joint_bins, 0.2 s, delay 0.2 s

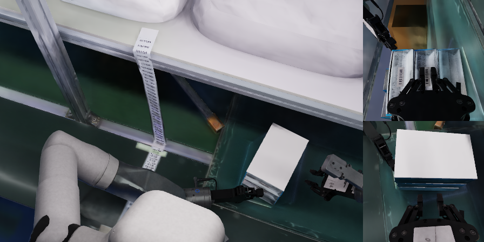R joints 85 79 -97 -96 46 1 58, 411 -241 153, 19 71 -67, 98 -12 15, 23. L joints -54 29 115 -95 30 19 35, 350 -126 63, 46 -89 -1, -1 0 -100, 10. Camera -62 -63 1279, 40 16 -90, 38 -93 0

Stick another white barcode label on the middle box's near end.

128 128 128 128 128 128 128 88 128 128 128 128 128 128 128 74
